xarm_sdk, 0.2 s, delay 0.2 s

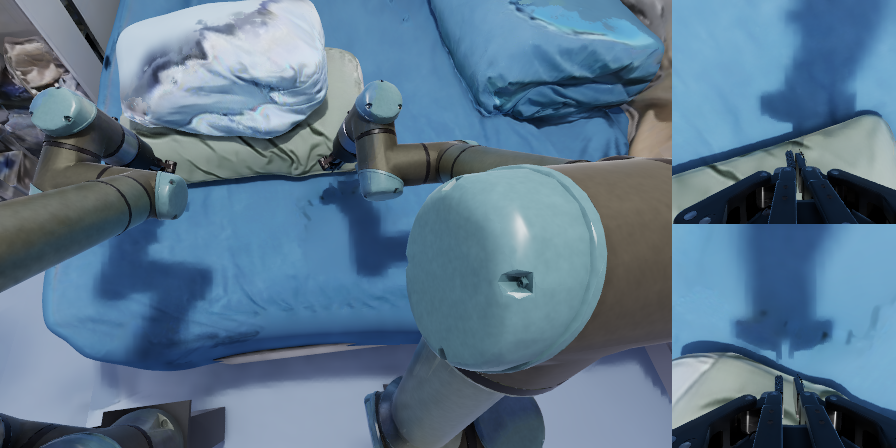R 583 -125 75, 28 16 -95, -46 89 2, 13. L 584 298 78, 30 -8 -95, 24 97 -1, 4. Camera 84 -18 759, 43 -12 -89, -12 -99 7
right.set_servo_cartesian([583.1, -124.8, 74.9, 178.9, 19.0, -153.1])
right.set_gripper_position(122)
left.set_servo_cartesian([584.3, 298.3, 78.0, -179.6, 17.9, 166.3])
left.set_gripper_position(37)

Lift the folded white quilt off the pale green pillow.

right.set_servo_cartesian([579.9, -142.9, 86.7, 177.9, 21.7, -150.1])
right.set_gripper_position(235)
left.set_servo_cartesian([591.0, 314.2, 95.6, -179.5, 18.7, 160.7])
left.set_gripper_position(278)
